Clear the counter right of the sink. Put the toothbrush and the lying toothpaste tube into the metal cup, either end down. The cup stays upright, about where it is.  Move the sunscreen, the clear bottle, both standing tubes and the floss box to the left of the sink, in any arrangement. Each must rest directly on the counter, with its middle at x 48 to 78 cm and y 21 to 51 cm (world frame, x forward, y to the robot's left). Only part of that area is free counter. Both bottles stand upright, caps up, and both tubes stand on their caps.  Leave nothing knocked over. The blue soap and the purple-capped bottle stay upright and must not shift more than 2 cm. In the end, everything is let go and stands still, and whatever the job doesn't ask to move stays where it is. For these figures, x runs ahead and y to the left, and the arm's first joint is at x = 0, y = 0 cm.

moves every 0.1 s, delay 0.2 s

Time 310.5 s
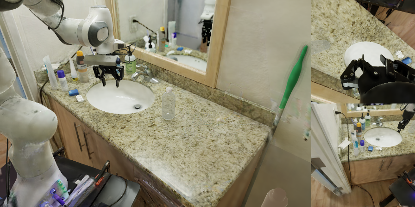C534 R448633474502600501402501522063e405514376

R522485475499511503500
R524484476499511502500
R527484478499512502500
R533483478499514502500
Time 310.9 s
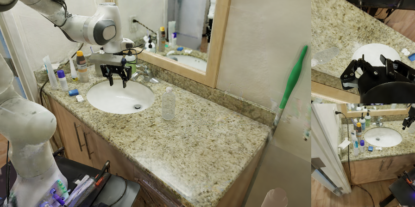C534 R456630468501600501405501532063e404514372

R528484482499511502500
R531484485499511502500
R534483486499511502500
R539483487498513502500
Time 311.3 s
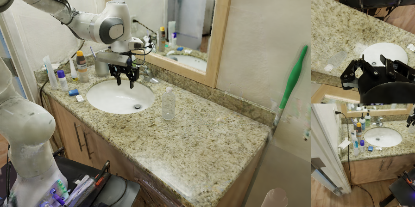C534 R466627463501600502410500544063e405514371

R532486489498510502500
R535488493498510502500
R538490495497511502500
R544489496497512502500
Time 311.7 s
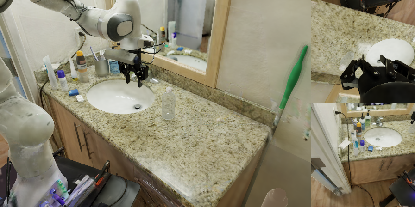C534 R476622459501600503416499554063e406514370

R537492497497509502500
R539492498497509502500
R541492500497510502500
R544491500497511502500
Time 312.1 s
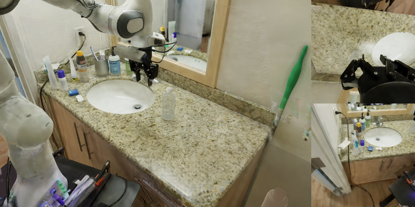C534 R489620458501600503423499564063e410514374

R546492501497511503500
R543494501497510503500
R537495502498508503500
R526497503498506503500
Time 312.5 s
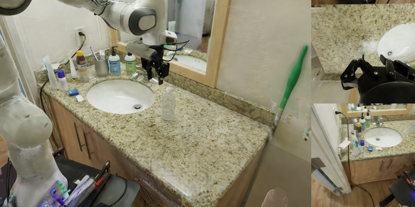C534 R501617457502600502431500572063e415515378

R520499504499504503500
R516500504499504504500
R514500503499504504500
R512500503500503504500
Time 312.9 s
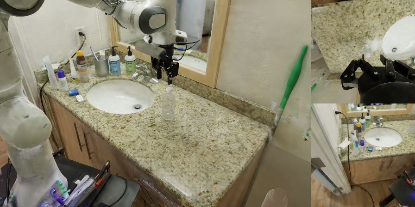C534 R509617457503600501434501575063e419517382

R510499503500503504500
R505502503500502504500
R502504504500502504500
R500507504500501504500
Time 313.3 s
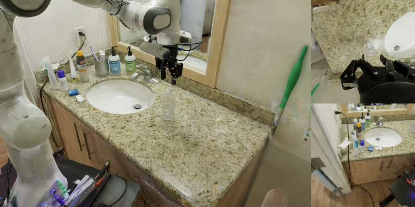C534 R513618456503600500437502577063e421518384

R499506504501501504500
R500504505501501504500
R500501505501501503500
R500500505502500503500
